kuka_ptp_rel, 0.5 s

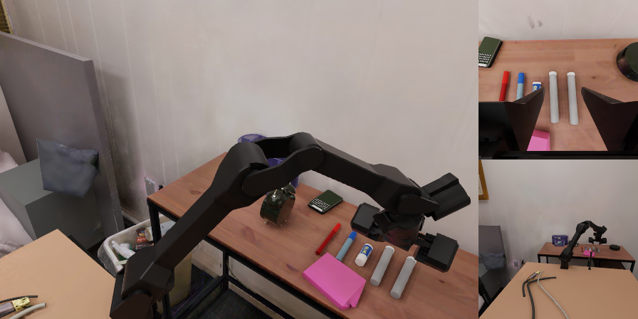R joints -43 131 103 -34 -22 -35, 442 -324 85, 58 -3 -82, -4 -100 0, 60. Camera -196 -361 604, 69 51 -51, 60 -80 2

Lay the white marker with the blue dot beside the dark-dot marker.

PTP_REL {A1 -1.38, A2 -20.05, A3 -18.59, A4 -0.31, A5 0.90, A6 3.15}
GRIP(85.8)
